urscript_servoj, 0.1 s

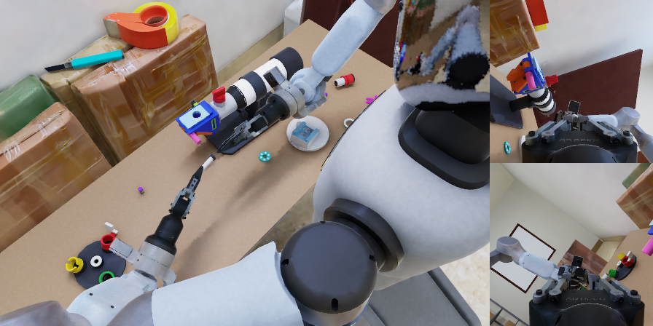R joints -152 -52 63 95 132 20 -61, 363 40 658, 4 100 4, 57 1 -82, 27. L joints 156 30 -60 -97 -137 -10 73, 360 115 655, 34 -93 14, -33 2 94, 10. Camera -15 357 1415, 36 -37 -86, -72 -70 0
servoj([-2.6469, -0.9081, 1.0972, 1.6663, 2.3010, 0.3472, -1.0611]) # right
rq_move(188) # right
servoj([2.7203, 0.5180, -1.0450, -1.6950, -2.3827, -0.1825, 1.2766]) # left
rq_move(231) # left

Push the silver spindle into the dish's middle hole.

servoj([-2.6554, -0.9162, 1.1048, 1.6700, 2.3128, 0.3540, -1.0537]) # right
rq_move(187) # right
servoj([2.7219, 0.5196, -1.0468, -1.6954, -2.3844, -0.1831, 1.2779]) # left
rq_move(255) # left
